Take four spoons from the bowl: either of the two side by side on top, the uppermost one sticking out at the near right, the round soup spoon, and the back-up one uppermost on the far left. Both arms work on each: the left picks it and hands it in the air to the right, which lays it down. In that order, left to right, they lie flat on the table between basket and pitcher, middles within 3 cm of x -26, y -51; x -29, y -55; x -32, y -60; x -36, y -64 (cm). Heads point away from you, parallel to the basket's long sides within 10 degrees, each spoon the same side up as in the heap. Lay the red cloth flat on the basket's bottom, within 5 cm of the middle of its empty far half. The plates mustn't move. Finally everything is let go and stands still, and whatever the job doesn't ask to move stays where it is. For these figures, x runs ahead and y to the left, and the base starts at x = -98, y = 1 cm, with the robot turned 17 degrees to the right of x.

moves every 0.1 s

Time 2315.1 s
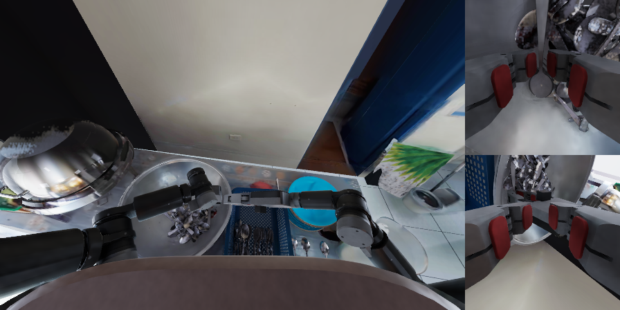C550 R495659319424559525436426481032e603625246 L468716335500599513400499503023e428600278 E500550

hold
hold
R500500500500500500506
hold
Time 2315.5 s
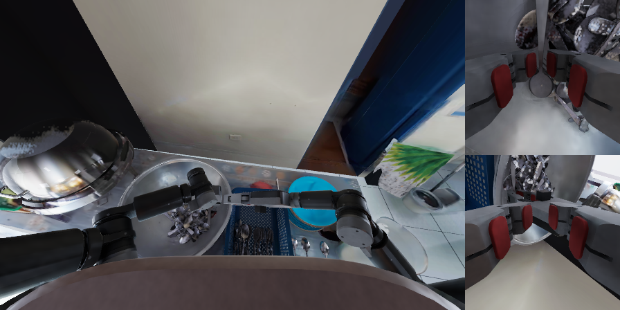C550 R495659319424559525436426481028e603625246 L468716335500599513400499503023e428600278 E500550

hold
hold
hold
L499501500501500500500
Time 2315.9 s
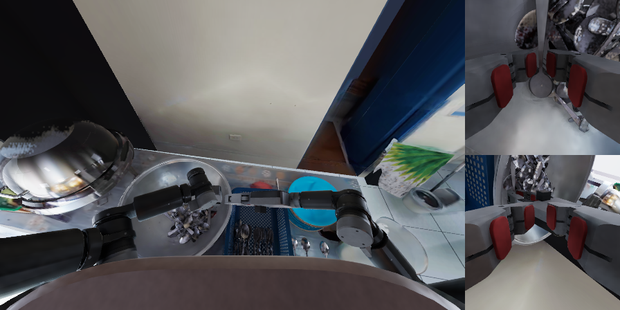C550 R495659319424559525436426481028e603625246 L468716335500599514400500504023e428601278 E500550

L499502501
L499502500
L498500500
L498500500
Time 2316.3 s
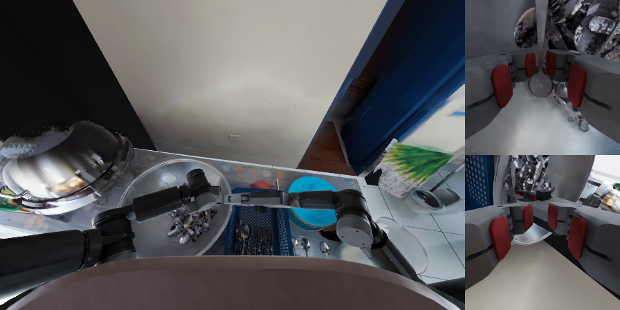C550 R495659319424559525436426481029e603625246 L468716335500599514400500503023e427601278 E500550

L498500500
L498501500
L498501500
R500500500500500500506 L498500500
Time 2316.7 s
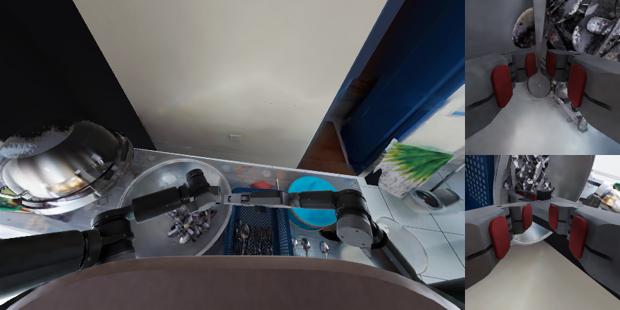C550 R495659319424559525436426481033e603625246 L467716335500599514400500503023e426602278 E500550

L498500500
L498501500
R500500500500500500506 L498501501
L498500500
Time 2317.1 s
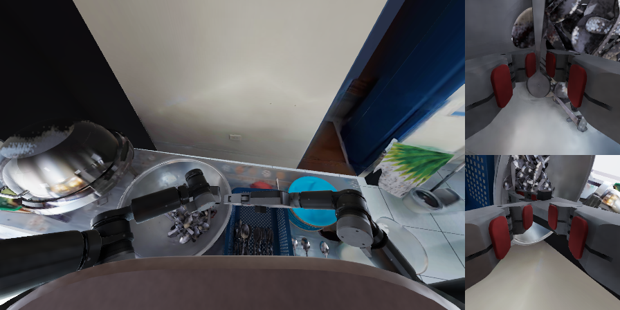C550 R495659319424559525436426481031e603625246 L467716335500599514400500504023e426602277 E500550

L498500500
R500501500500500500506 L497501500
L498500501
L498500501
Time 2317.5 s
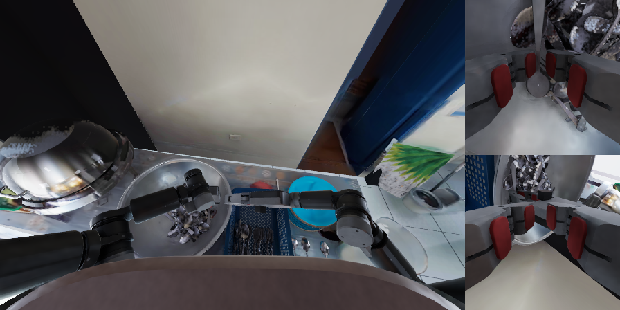C550 R495659319424559525436426481025e603625246 L466716335501599514400500504023e425603277 E500550

L498500500
L498501500
L498501500
L498500500
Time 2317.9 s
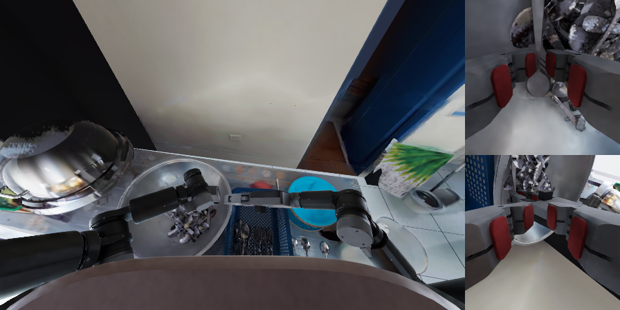C550 R495659319424559525436426481027e603625246 L466716335501599515400500504023e425603277 E500550

R500500500500500500505 L498500500
hold
hold
R500501500500500500505
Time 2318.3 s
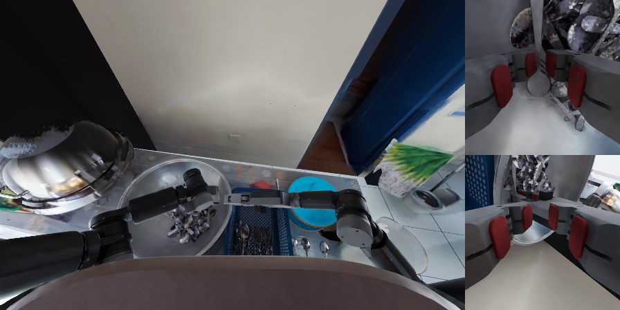C550 R495659319424559525436426481032e603625246 L466716335501599515400500504023e424603277 E500550

hold
hold
hold
hold
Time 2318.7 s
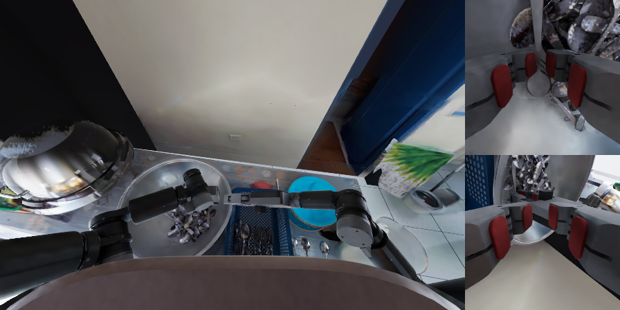C550 R495659319424559525436426481032e603625246 L465716335501599515400500504023e424604277 E500550

hold
hold
R500500500500500500506
hold
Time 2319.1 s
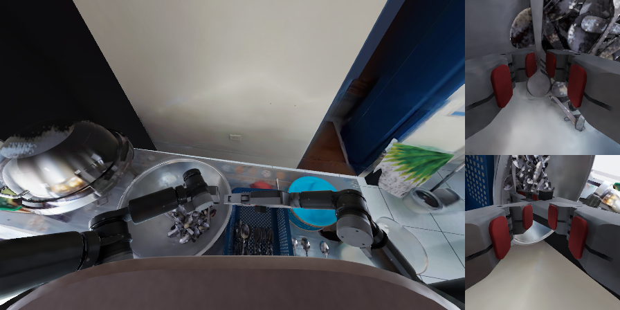C550 R495659319424559525436426481028e603625246 L465716335501599515400500504023e424604277 E500550

hold
R500500500500500500506
hold
hold
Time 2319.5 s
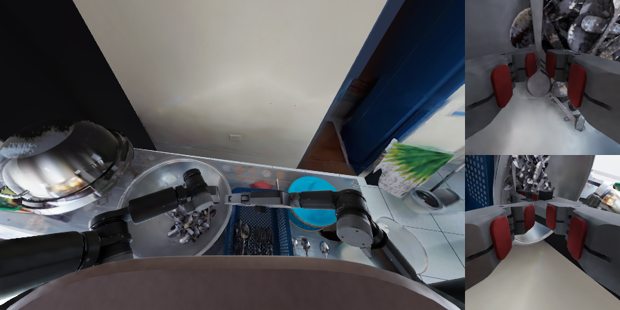C550 R495659319424559525436426481028e603625246 L465716335501599515400500504023e424604277 E500550

R500501500500500500506
hold
hold
hold
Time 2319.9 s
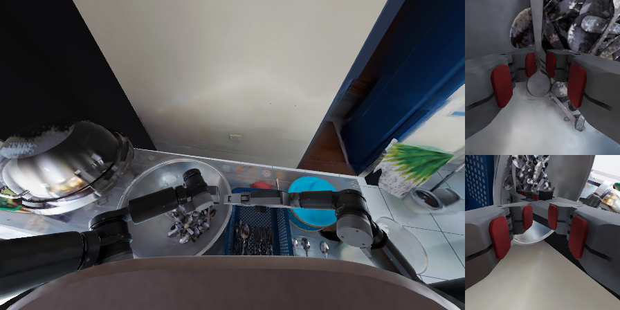C550 R495659319424559525436426481032e603625246 L465716335501599515400500504023e424604277 E500550

hold
hold
hold
R500500500500500500505
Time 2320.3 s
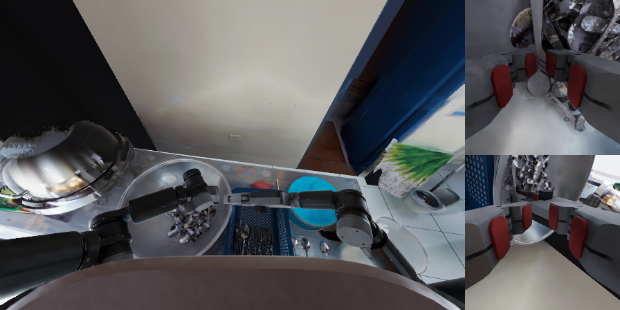C550 R495659319424559525436426481031e603625246 L465716335501599515400500504023e424604277 E500550

hold
hold
R500500500500500500507
hold
